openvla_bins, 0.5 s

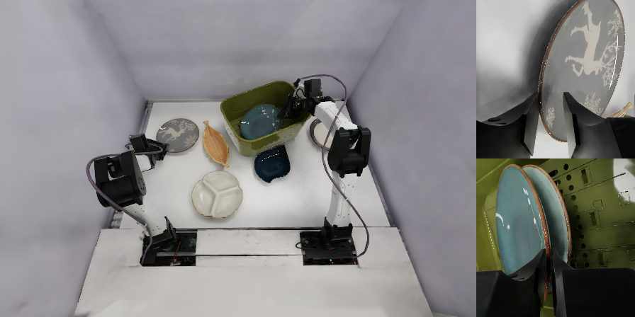R 204 -211 970, -53 -16 83, 83 10 55, 6. L -357 -53 978, -11 -35 93, 35 -89 -30, 28. Camera 854, 0 -49 -87

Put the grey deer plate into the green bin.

128 128 128 128 127 128 0 128 128 128 128 128 128 63
